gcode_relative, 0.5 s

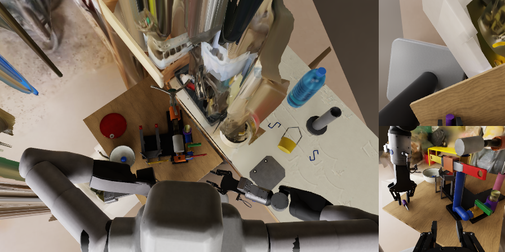R 202 -87 71, 34 91 -26, 94 -35 0, 31. L 131 143 -32, -14 -6 -99, 96 25 -14, 23. Camera 46 10 1223, 30 -1 -95, 3 -100 1

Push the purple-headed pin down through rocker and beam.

T1 G91 G1 X0.0 Y0.0 Z0.0 A0.0 B0.0 C0.0 S31.6
T2 G91 G1 X-0.2 Y-1.7 Z-1.3 A0.1 B0.0 C-0.1 S0.0
